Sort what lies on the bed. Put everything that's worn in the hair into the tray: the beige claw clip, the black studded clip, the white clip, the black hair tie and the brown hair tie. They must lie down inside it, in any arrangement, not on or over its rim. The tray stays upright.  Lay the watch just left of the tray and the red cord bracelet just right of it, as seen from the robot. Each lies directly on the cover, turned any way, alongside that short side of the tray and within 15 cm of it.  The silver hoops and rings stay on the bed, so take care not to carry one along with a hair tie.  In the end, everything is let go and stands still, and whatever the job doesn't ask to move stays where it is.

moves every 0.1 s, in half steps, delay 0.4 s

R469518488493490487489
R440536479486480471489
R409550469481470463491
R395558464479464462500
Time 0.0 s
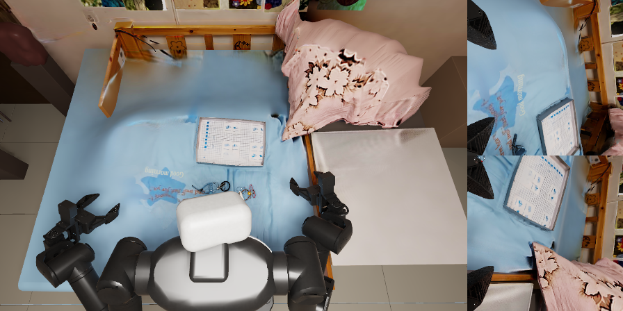C566 R566761351478558578596498528093e558752232 L375761325534555576592498461093e407745215

R389560461477460464500
R389556462477458464500
R391552466477456466500
R385560465473454468500
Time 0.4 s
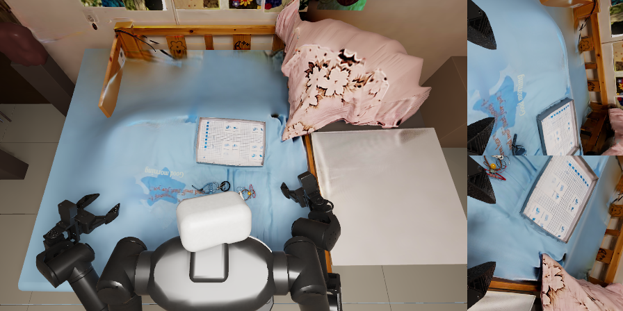C566 R552770345483572567587479545082e569748233 L375761325534555576592498461093e407745215

R376568457471448464500e433544591
R360576451469440458500e383558541
R357582447465436459500e332562481
R371582446463442467500e303546439
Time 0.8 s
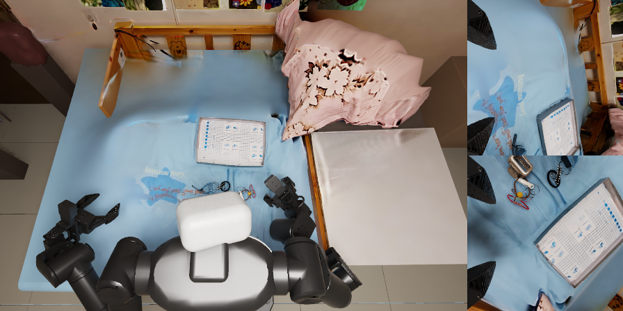C566 R536779340484584552569471567082e576747246 L375761325534555576592498461093e407745215

R406584457466454477500e354522457
R427584466469460482500e409508489
R463566485479472490500
R488550497488484495500e523502534
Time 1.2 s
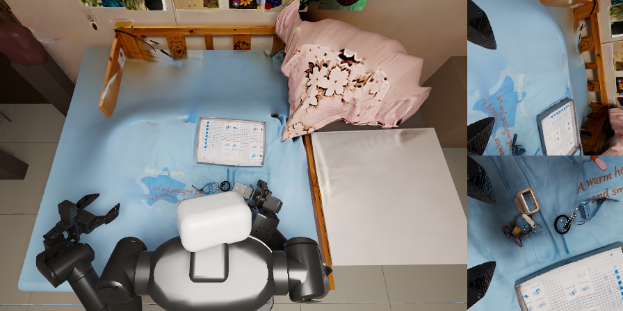C566 R512791333490595531529473592082e556755249 L375761325534555576592498461093e407745215

R502526506496492496500e535502533
R502506506
hold
hold
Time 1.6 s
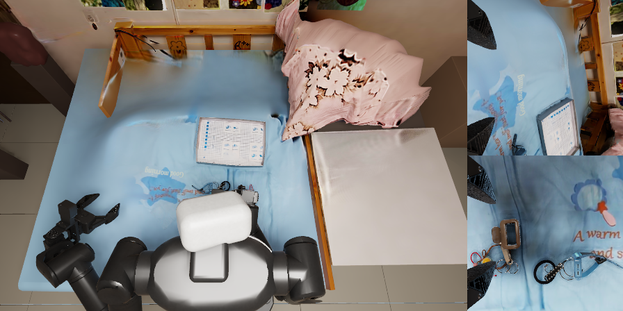C566 R502806328493599512507488599082e541757247 L375761325534555576592498461093e407745215

hold
R496522506500502500500
R491546513
R493548509e516500521
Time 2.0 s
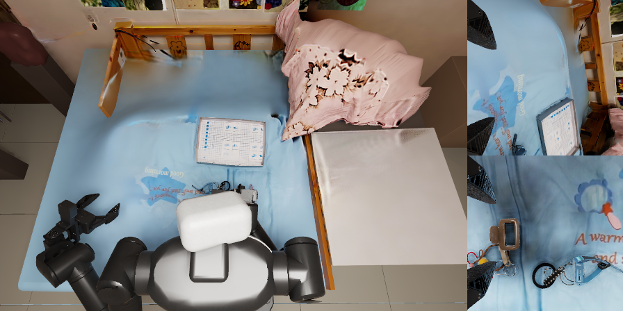C566 R502806329494599512505488599082e544757250 L375761325534555576592498461093e407745215

R496540504e526500526
R500530506
R498524502
R500512502e513498513
Re513498513
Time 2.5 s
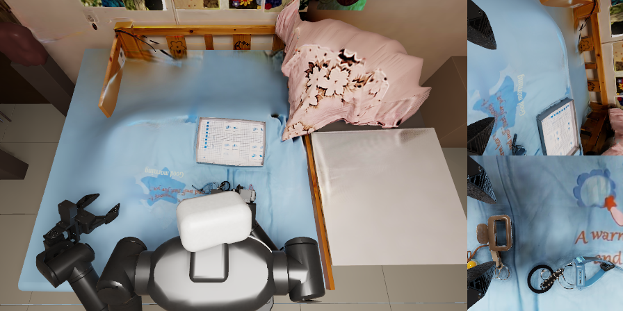C566 R501815331493599512506488599082e545757252 L375761325534555576592498461093e407745215

hold
hold
hold
hold
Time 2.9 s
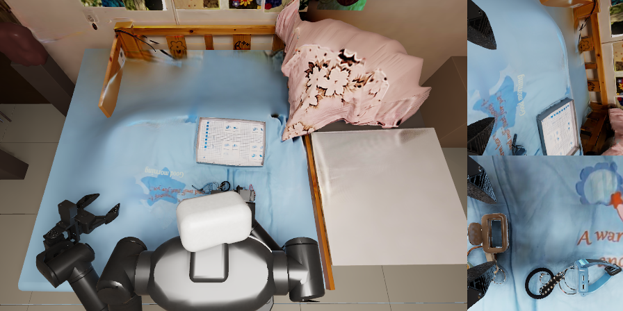C566 R501818331494599512506488599082e547757254 L375761325534555576592498461093e407745215

R500500498500502500494
R500500498500502500494
R498500498500500500487
R498500498500500500487
R500500498500500500487
R500502498500500500487
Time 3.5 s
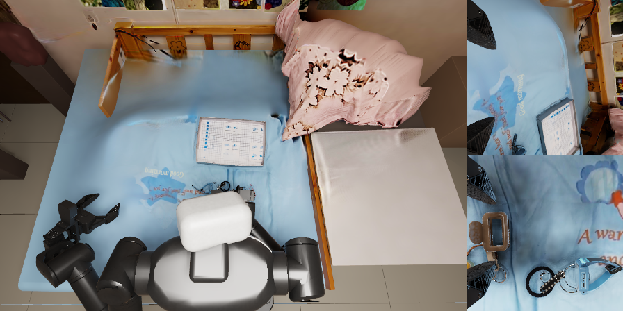C566 R501818331494599513506488599078e548757255 L375761325534555576592498461093e407745215

R498502498500500500487
R498500498500500500487
R498500498500500500487
R498500498500500502487
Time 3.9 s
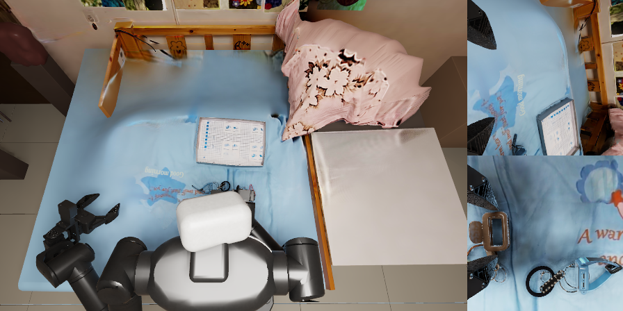C566 R501818331494599513506488599062e548757255 L375761325534555576592498461093e407745215

R498500498500500502494
R498500498500500500494
R498500498500500500494
R498500498498500500504
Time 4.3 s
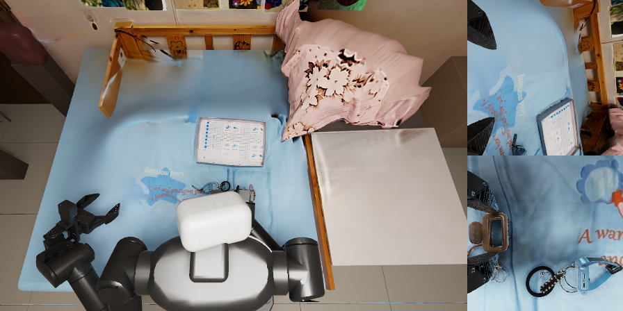C566 R501818331494599513506488599056e548757255 L375761325534555576592498461093e407745215

hold
hold
hold
hold
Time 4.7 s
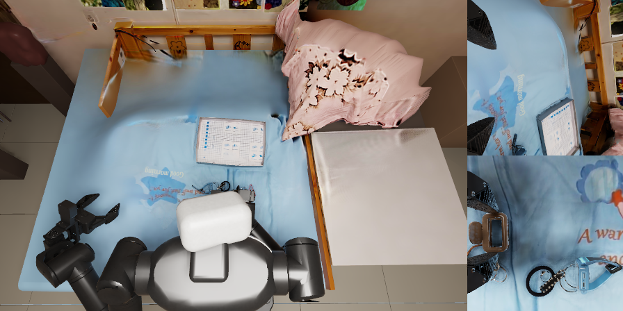C566 R501818331494599513506488599056e548757255 L375761325534555576592498461093e407745215

R500490498
R500480498
R500468504
R500464504e526496528
R500448504e529494538
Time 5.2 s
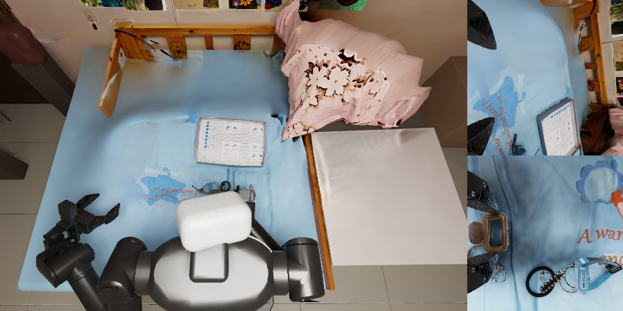C566 R501817331494599512506489599056e548757255 L375761325534555576592498461093e407745215

R500432506
R498454506
R511492483494508502500e429500437
R515508489496508500500e493498483
